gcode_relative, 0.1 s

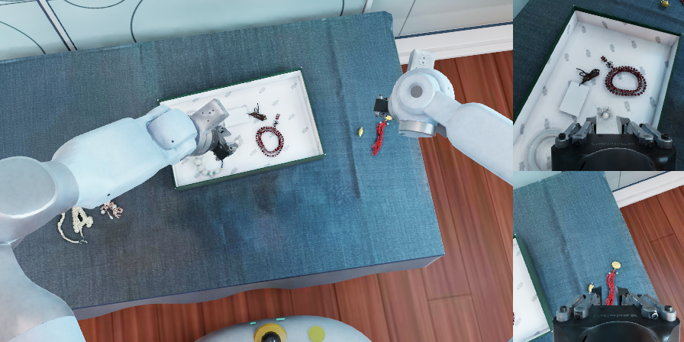R 544 -311 128, 27 -7 -96, -34 -94 -3, 20. L 563 16 48, 23 -38 -90, -90 -43 -5, 30. Camera 133 25 1274, 28 -4 -96, -14 -99 0

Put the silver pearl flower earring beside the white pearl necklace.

T1 G91 G1 X0.0 Y0.0 Z0.0 A0.0 B0.0 C0.0 S20.0
T2 G91 G1 X1.9 Y-1.7 Z-5.7 A0.0 B-0.1 C-2.7 S30.4
